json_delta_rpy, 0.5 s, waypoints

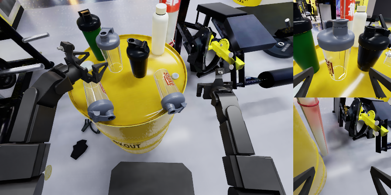R 603 -268 -16, 84 -8 -54, -2 -99 12, 99. L 602 236 140, 83 -53 -18, -54 -84 0, 99. Base. Camera 218 29 501, 51 2 -86, 2 -100 -1

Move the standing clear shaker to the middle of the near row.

{"left": {"position": {"x": 0.0, "y": 0.2, "z": 0.1}, "rotation": {"roll": 0.0, "pitch": 0.0, "yaw": 0.1}}, "base": {"forward": 7.3, "left": 3.6, "turn_left": -0.4}}
